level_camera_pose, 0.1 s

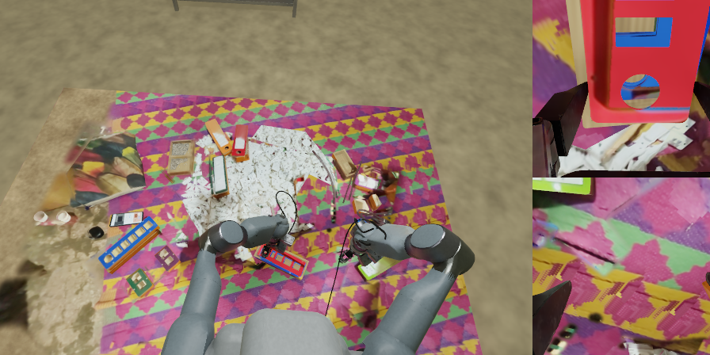R 399 1343 316, 0 100 0, -80 0 -59, 101. L 22 1458 366, -15 98 -9, -41 -14 -90, 79. Camera 1513, 1 88 47, 100 -1 0
R600836329500600500420500441101 L506865342485598491459486410079

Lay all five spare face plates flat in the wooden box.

L506862341485598492459486410101
